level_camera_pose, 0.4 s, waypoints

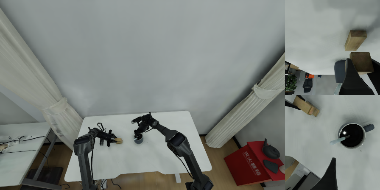R -31 918 437, -24 97 1, 75 18 64, 77. L -260 1053 430, 62 78 4, -8 1 100, 28. Camera 1117, -1 73 69, 100 1 0
R492730359476597501575518564077 L435763358562578504492501600028

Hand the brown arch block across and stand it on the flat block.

R491733362474597497548515586087 L435763357563578504493501600012
